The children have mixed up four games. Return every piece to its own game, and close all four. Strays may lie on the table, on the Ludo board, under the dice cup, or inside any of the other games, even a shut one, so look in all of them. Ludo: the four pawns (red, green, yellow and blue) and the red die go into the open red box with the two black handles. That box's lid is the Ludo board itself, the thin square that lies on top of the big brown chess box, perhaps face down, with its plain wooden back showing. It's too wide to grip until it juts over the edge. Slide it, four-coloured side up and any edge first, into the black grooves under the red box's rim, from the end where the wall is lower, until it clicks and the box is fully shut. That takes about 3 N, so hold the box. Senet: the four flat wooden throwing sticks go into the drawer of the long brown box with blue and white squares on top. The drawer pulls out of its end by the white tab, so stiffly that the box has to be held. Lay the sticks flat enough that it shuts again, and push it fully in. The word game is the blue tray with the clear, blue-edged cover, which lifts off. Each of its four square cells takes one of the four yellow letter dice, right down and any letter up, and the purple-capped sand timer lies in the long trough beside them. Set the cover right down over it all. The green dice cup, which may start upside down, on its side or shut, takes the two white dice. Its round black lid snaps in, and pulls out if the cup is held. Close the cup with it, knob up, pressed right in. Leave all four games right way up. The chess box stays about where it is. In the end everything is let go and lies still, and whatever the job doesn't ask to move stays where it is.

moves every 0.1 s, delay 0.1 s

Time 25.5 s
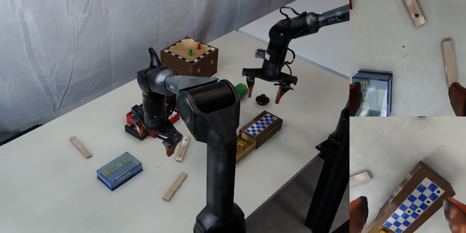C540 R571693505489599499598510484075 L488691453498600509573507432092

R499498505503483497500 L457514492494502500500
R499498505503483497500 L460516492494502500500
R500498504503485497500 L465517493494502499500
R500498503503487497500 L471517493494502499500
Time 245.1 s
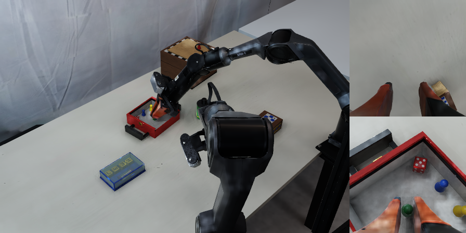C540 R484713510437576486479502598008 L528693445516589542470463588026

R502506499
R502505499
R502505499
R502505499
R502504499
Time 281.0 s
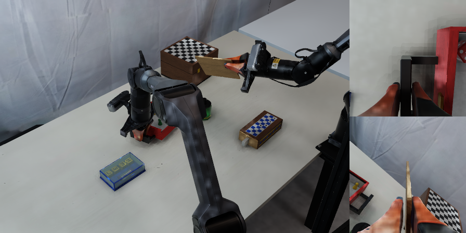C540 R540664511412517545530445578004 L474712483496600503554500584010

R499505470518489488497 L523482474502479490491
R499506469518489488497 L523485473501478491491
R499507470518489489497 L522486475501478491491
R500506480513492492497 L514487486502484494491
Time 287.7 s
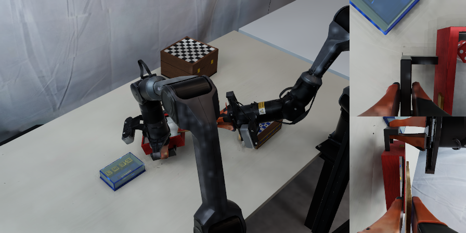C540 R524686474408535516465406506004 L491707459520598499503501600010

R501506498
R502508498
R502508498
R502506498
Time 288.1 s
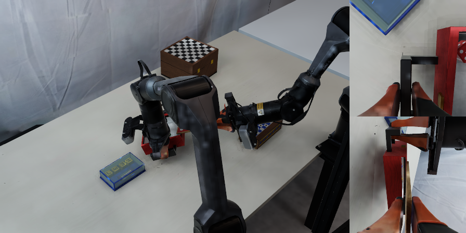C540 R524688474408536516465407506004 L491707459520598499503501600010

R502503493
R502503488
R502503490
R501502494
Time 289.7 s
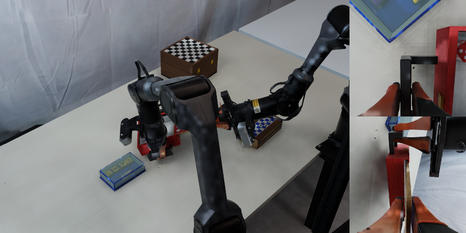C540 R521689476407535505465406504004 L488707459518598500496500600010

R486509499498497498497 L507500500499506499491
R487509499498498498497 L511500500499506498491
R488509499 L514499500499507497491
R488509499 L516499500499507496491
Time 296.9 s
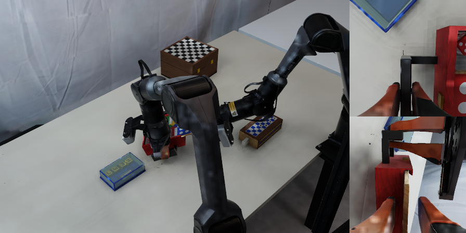C540 R507695478407537496463407504020 L491707459521598498504501600010

R508498512501504499500 L498499501
R507498511501503499500 L499500501
R506499510501503499500 L499500501
R506500509501503498500
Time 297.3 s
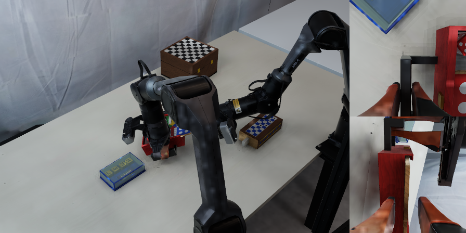C540 R510694481407537500463407504020 L491707459520598498503501600010

R507501509501503498500
R507501509501502498500
R507502509501502498500
R505502506
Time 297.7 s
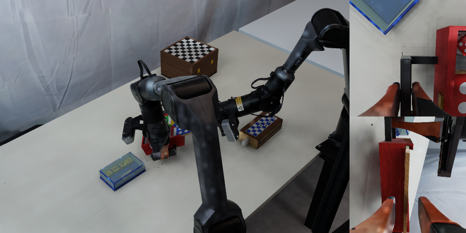C540 R512693483407538503462407504020 L491707459520598499503501600010

R503502503
R502502502
R501502502500501499480
R501503502500501499480
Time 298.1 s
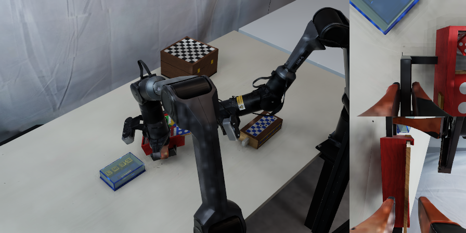C540 R513693484408538504462408503013 L491707459520598499503501600010

R501503502500501499493
R501502501
R501502500
hold
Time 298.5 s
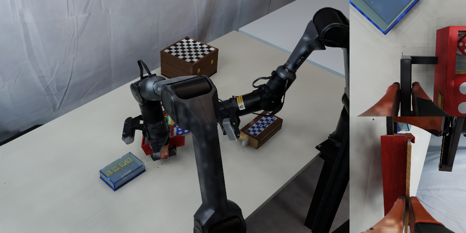C540 R513693484408538505462408504000 L491707459520598499503501600010

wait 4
R500501499
R501502499
R501502499
hold
hold
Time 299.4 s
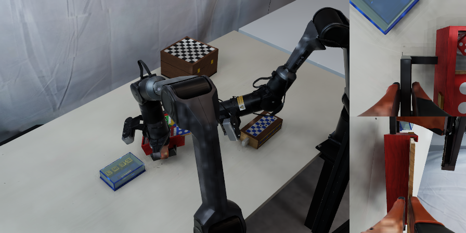C540 R513694485408539505461408504000 L491707459520598499503501600010

hold
R498501499
R496501499
R494501500
R492500500
R490499500
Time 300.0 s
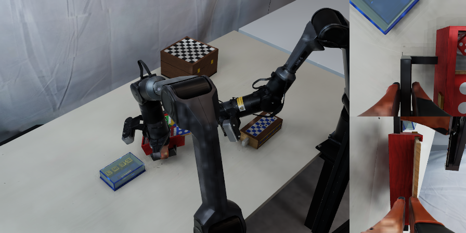C540 R513695485408540505460408504000 L491707459520598499503501600010

R488499500
R490499500
R490499500
R489499500
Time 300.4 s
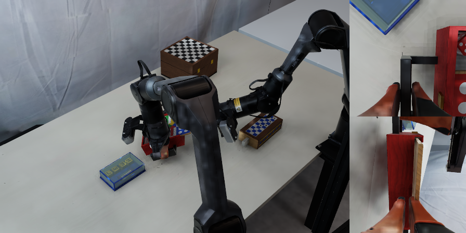C540 R511696485408540505461408504000 L491707459520598499503501600010

R489499500
R489499500
R488499499
R488498500
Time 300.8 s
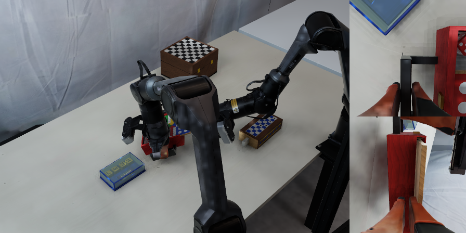C540 R509697485408540505460408504000 L491707459520598499503501600010

R487498499
R487498499
R487497499
R487496499
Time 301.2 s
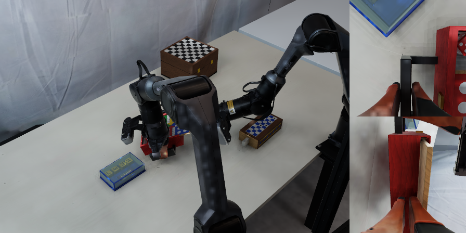C540 R507698485409540505460409504000 L490707459520598499502500600010

R487496499
R487495499
R486495499
R485495499 L502500500
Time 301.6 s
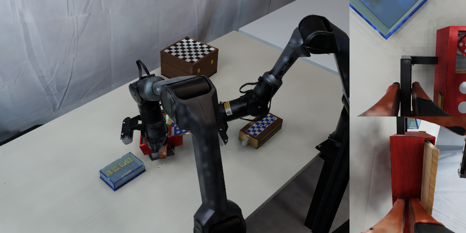C540 R505700485409541505459409504000 L489707459519598500501500600010

R485495499 L503500501
R488494499 L505500501
R491494498 L507500501499503499491
R492494498 L508499501500503498491
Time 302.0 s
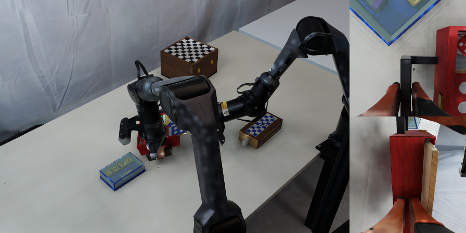C540 R503700485409541505459409504000 L488707459518598500499500600010

R492494499 L508499501500503498491
R492494498 L508500501499503499491
R493494498 L508500501500504499491
R493494499 L508499501500504498491
R493494499 L508499501500504498491
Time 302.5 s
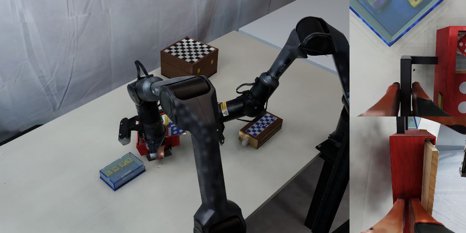C540 R502700485409541505459409504000 L488707459518598500498500600010

R493494498 L508499501500504498491
R499494498 L508499501500504498491
R505494498 L508500501500504498491
R511491498 L508500501500504498491
R517488498 L508499501500503498491
R512489499 L505499500
R511488499
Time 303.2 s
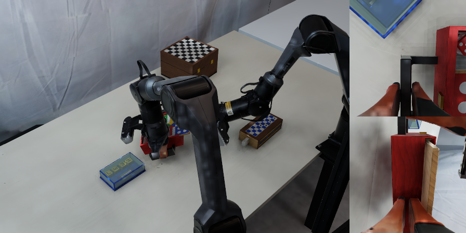C540 R506700485409541505459409504000 L490707459520598499504500600010

R510486499 L495500499
R511486499 L494500499500497502491
R508488499 L493501499500497502491
R507491499 L493501500500497502491
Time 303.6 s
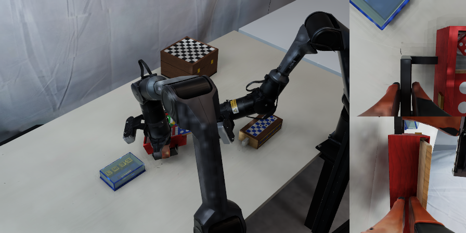C540 R510697485409541505459409504000 L492707459521598499505500600010

R508491499 L493501500500498502491
R509491499 L494500500
R510492499 L496500501
R510492499 L497500501
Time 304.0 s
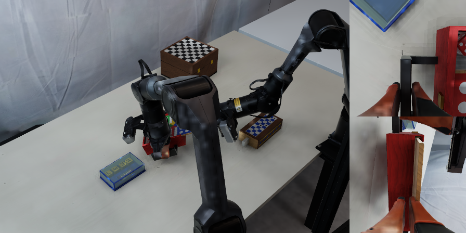C540 R512696485408540505460408504000 L491707459520598498504501600010

R507494499 L498500501
R504495499
R502496499
R502496499
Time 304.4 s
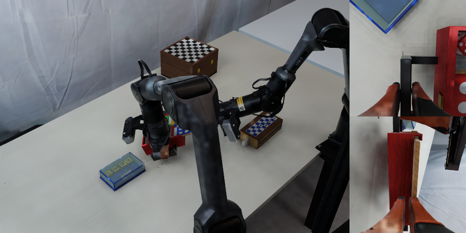C540 R513695485408540505460408504000 L491707459520598498504501600010

R502496499
R502496499
R502497499
hold
hold
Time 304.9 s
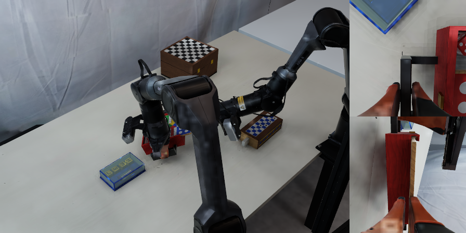C540 R514694485408539505461408504000 L491707459520598499504501600010

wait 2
R498501500
R496501500
R495501500
R493502500
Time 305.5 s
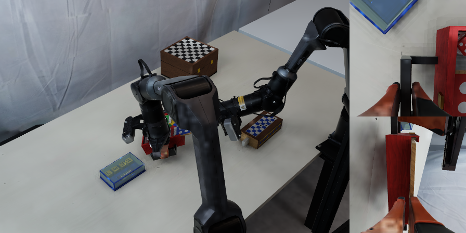C540 R514694485408539505461408504000 L491707459520598499504501600010

R491502500
R490504501
R490505501
R489506501
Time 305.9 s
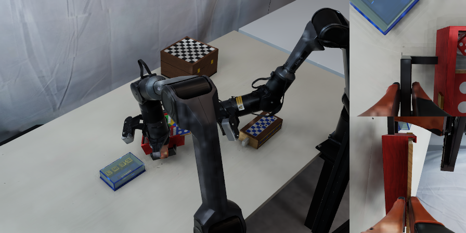C540 R512693485408538505462408504000 L490707459520598499503501600010

R490506500
R490507500 L503500500
R490507501 L503500500
R491507501 L503500499
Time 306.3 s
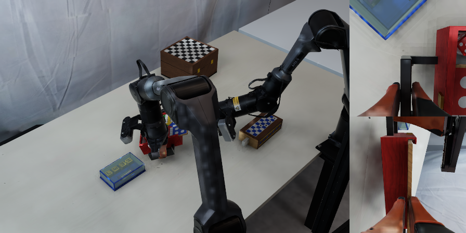C540 R509694485407537505463407504000 L489707459519598500502500600010

R490507501 L503500499
R489507500 L503500499
R490507500 L503500499
R490507501 L503500499
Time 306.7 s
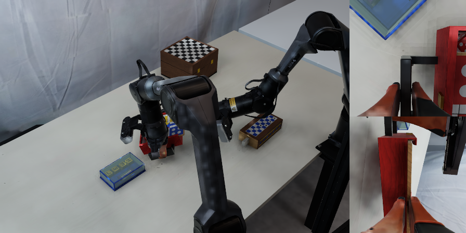C540 R507695485407537505463407504000 L489707459519598500502500600010

R490507501 L502500499
R491507501
R490507501
R490507501
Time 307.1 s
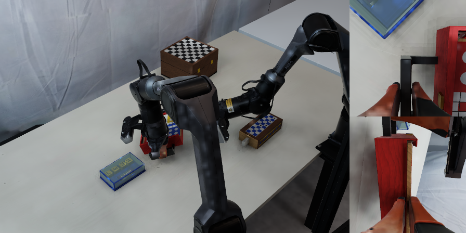C540 R505696485407538505463407504000 L490707459519598500503500600010

R490507501
R490507501
R489508501
R490508501 L502500500
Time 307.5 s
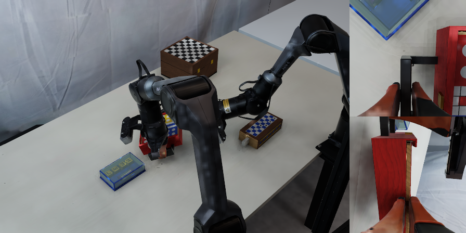C540 R503696485407537505463407504000 L489707459519598500501500600010

R492508501 L504500500
R494508501 L505500501
R495508501 L506500501500503499491
R496507501 L506500501500503499491
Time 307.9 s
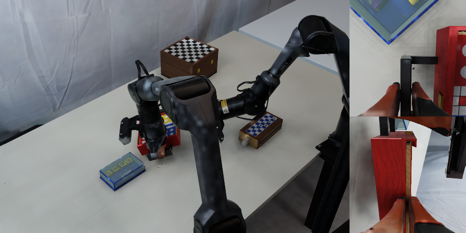C540 R502696485407537505463407504000 L488707459518598500499500600010

R496507501 L506499501500503499491
R496507501 L506499501500503499491
R496507501 L506499501500503499491
R496507501 L506499501500503499491
R508503501 L506499501500503499491
R521499501 L506499501500503499491
R532492500 L505499501500503499491
R536485500 L500500500
R528484499 L492500499500496501491
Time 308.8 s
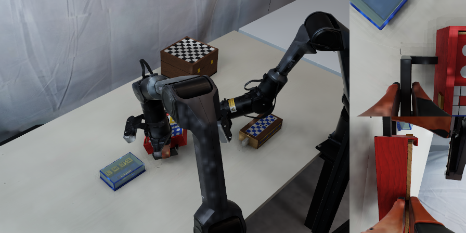C540 R509695485408539505461408504000 L492707459521598498507501600010

R526478499 L485499507502500505491
R526474500 L480497516504505508491
R523479500 L480497518505506509491
R521483500 L477499523505510510491
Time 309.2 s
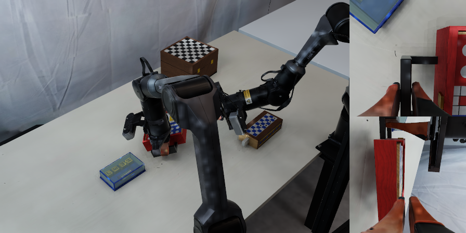C540 R518686484407537505463407504000 L490706462518598500509499600010

R521485501 L474501527505514511491
R515490502 L472503533506517512491
R508498502 L471504534506518513491
R503503503 L471506535505517513491
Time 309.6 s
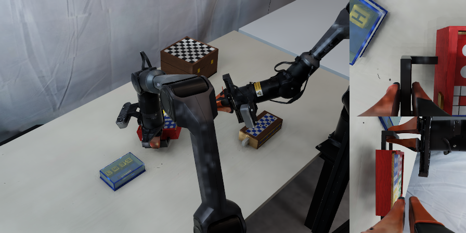C540 R523680483407537504463407504000 L484706470509600502524496597010

R501504503 L471506535505517514491
R501504503 L471507535504516514491
R501504503 L471508535504516513491
R501503503 L472509534504515513491
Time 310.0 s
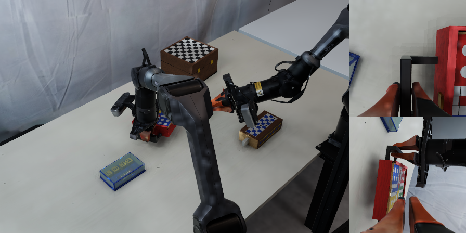C540 R524680483407538504462407504000 L477708480498600505543496590010

R500502502 L475509530503513511491
L478507525503511510491
L482507521503508508491
L485506517503506507491
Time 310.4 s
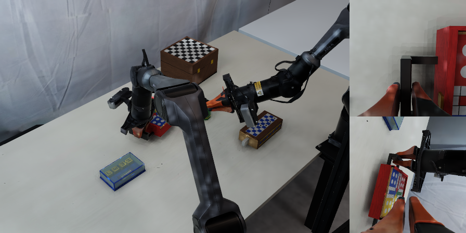C540 R524681484408539505462408504000 L471711488490599507556499583010

L487506516503505506491
L488505514503504506491
L490502512503503505491
L491503510503502504491
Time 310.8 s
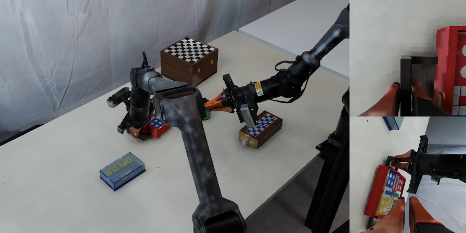C540 R524681484408539505462408504000 L469714491487599508561502579010

L491504510503501504491
L492506510503501504491
L492507508503501503491
L493506506502501503491
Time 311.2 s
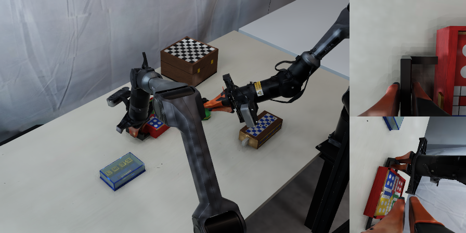C540 R524681484408539505462408504000 L468715492485598510562502578010

L494506505502500503491
L494506504
L494506504
L494506503
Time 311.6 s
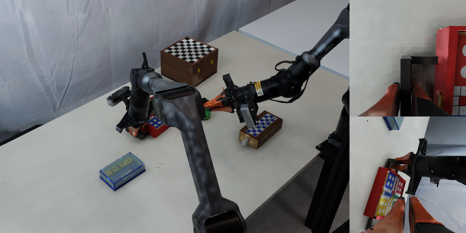C540 R524681484408539505462408504000 L468715493485598511563501577010

L495506503
L495506502
L496505501
L497505499
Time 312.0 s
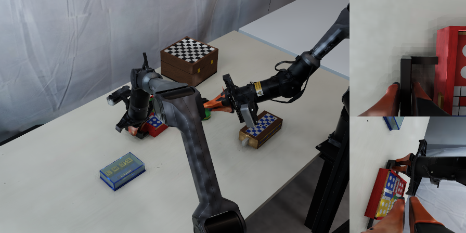C540 R524681484408539505461408504000 L467715494484598513564501577010

L498504498
L498504498
L498503498
L499503498
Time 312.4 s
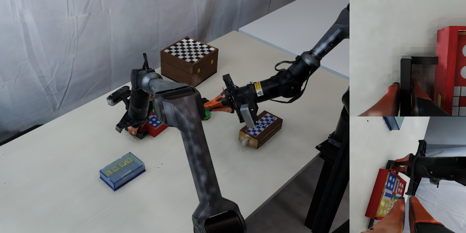C540 R524681484408539505461408504000 L467715494483598513563501578010

L499503499
L500503499499500500517
L500503499499500499517
L500501499499500499512
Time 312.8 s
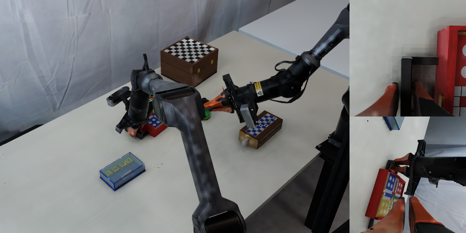C540 R524681484408539505461408504000 L467716494482598512562502578019

L502494501
L503495500
L503495500
L503486499
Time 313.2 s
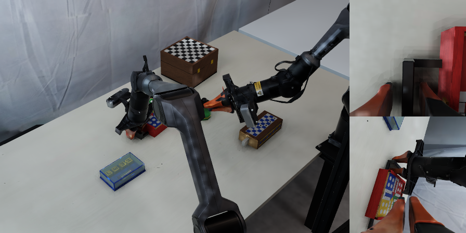C540 R524681484408539505462408504000 L466717494482598512562502578025

L503476498
L504467496
L504459496
L507457490
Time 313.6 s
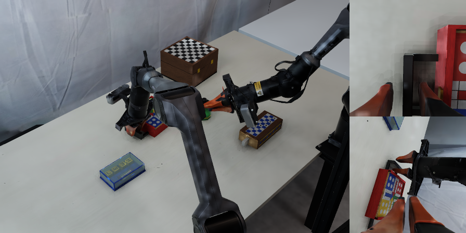C540 R524681484408539505462408504000 L467712494483598511563502578025

L509459483
L510466481
L510474481
L507485487
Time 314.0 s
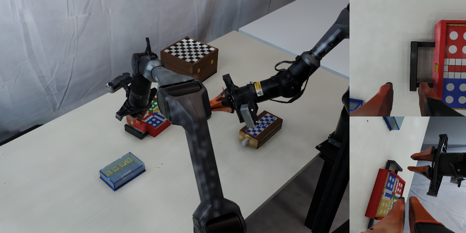C540 R524681484408539505462408504000 L469699489483598512562502578025

L504492492
L503496496
L502498497
L502498497
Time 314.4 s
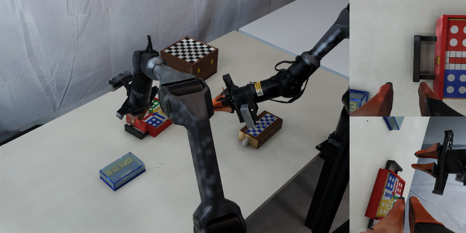C540 R524681484408539505462408504000 L470697487483598512562502578025

L502498497
L502498498
L501498499
hold
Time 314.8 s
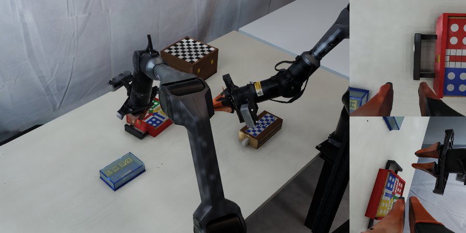C540 R524681484408539505462408504000 L470697487483598512562501578025

hold
hold
hold
R500500500500500500540 L494499490499499500535
R500500500500500500540 L489498480498497499535
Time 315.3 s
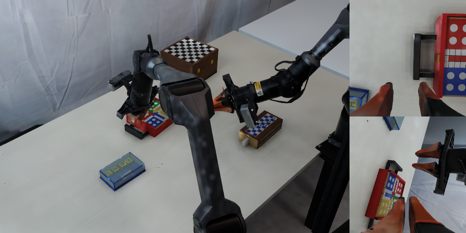C540 R524681484408539505462408504005 L470696487483598512562501578032

R500500500500500500540 L483497470497494499521
R500500500500500500529 L478496463497492498500
R500500500500500500515 L481497468498492499500
R500500500500500500505 L482497467498492499500
